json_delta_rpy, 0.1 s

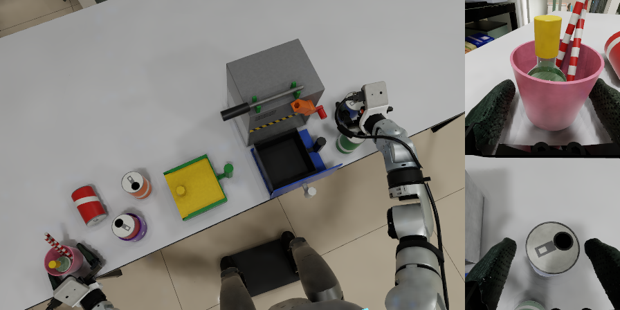R 432 -335 81, 79 -10 -60, -12 -99 1, 73. L 302 454 23, 89 43 -18, 44 -90 1, 74. Camera 175 81 869, 28 -10 -96, -33 -94 0

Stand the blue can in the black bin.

{"right": {"grip": 0.94}, "left": {"grip": 1.00}}
